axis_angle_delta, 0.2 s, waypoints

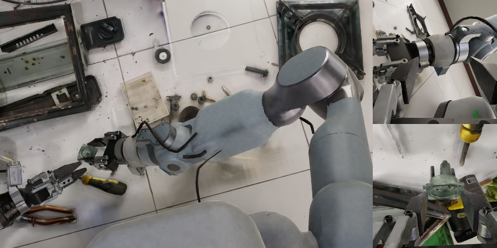R 319 171 85, 23 72 -65, -81 51 28, 40. L 265 172 248, 28 -95 -16, -38 -26 89, 59. Camera 100 -19 1474, 16 -4 -99, -25 -97 0

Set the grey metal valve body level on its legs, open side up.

right position: -0.2 0.8 -0.6; rotation: -0.29 -0.79 0.54 9.3; gripper: 0.0
left rotation: 0.00 -0.61 0.79 0.1; gripper: 6.0
